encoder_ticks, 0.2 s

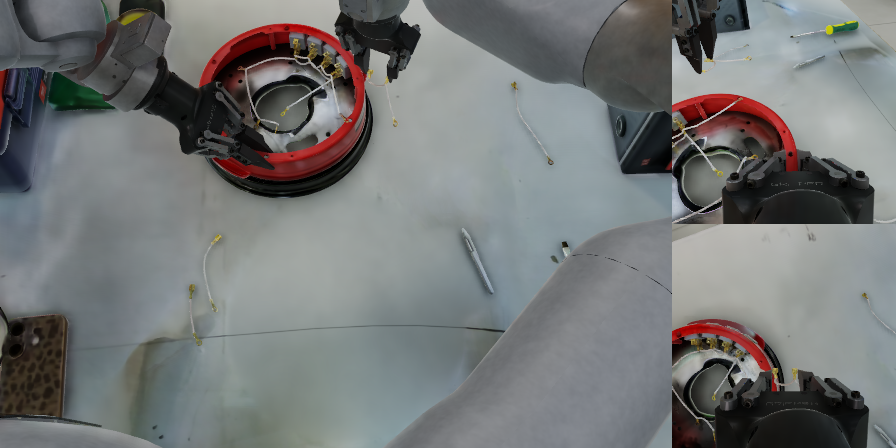R joints -158 -51 105 82 163 -21 68, 581 -229 121, 18 -5 -98, -40 -92 -2, 30. L joints 156 74 -72 -68 -77 -10 40, 488 -93 69, -14 -69 -71, -98 20 0, 14. Camera 9 -194 904, 42 2 -91, 1 -100 -2
255,1472,3246,2982,3906,1805,2820,30,3820,2890,1231,1276,1173,1937,2504,14

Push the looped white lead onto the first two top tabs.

250,1422,3247,2956,3880,1818,2805,0,3821,2889,1233,1273,1174,1937,2498,0
